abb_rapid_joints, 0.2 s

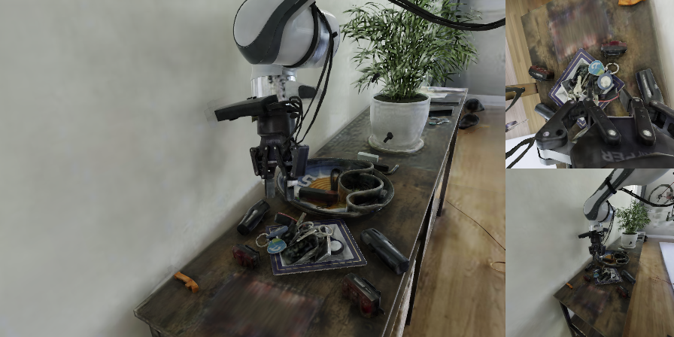R joints -8 48 -2 -79 19 111 86, 668 -45 110, -19 32 -93, 94 -22 -27, 49. Camera 379 434 431, 53 -73 -42, -83 -56 -7
MoveAbsJ [-7.8,47.5,-2.3,-78.5,19.0,111.1,86.1], vmax, fine, tool0;
g_MoveTo 48.9;

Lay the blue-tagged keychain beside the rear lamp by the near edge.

MoveAbsJ [-7.9,48.4,-2.5,-77.6,19.5,111.0,87.7], vmax, fine, tool0;
g_MoveTo 49.3;
